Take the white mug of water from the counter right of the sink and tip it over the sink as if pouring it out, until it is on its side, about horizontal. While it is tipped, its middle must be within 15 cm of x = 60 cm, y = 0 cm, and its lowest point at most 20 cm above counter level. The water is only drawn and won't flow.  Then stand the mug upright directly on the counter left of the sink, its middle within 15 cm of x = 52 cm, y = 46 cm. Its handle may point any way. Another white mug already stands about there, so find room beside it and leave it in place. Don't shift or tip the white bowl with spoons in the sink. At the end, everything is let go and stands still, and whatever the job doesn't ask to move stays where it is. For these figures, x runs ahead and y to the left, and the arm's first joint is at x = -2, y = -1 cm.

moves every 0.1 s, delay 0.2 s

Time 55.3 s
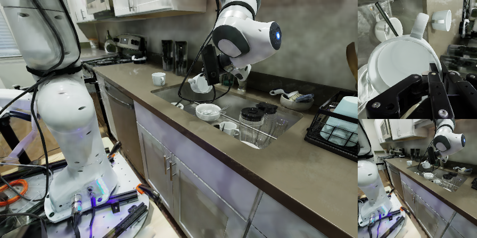C529 R524544437456544578480410539008e450461359

R508494497521502509492
R508493497522501510492
R507491498519501508492
R507494498514501506492
R507494499509502503492
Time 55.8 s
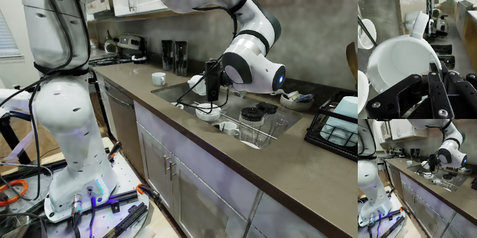C529 R525545435452517586493402516008e461465363

R505490501506502501492
R504488501505502501492
R503487501505502501492
R502491500504502501492
R501495500503501501492
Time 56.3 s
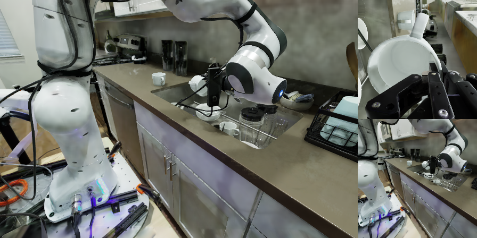C529 R526545435451510587496400509008e465468364

R499498500
R498500501
R498501501
R498501501
hold
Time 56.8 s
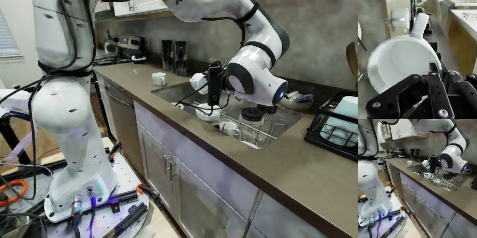C529 R527543434452507588497400506008e466468363

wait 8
R500500500499500499492
R500500500498500498492
R499500503490500494492
R497500506483500490492
R494498509476500487492
